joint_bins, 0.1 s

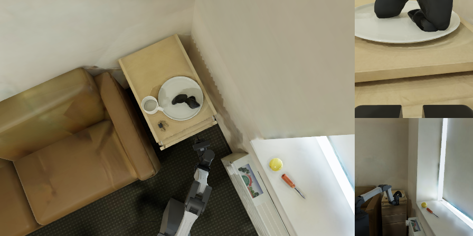R joints 3 165 92 49 -36 -16, 583 120 -50, 71 63 -33, 67 -74 3, 0. Camera 465 198 1503, 11 5 -99, 42 -91 0

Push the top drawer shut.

130 131 135 126 128 129 0
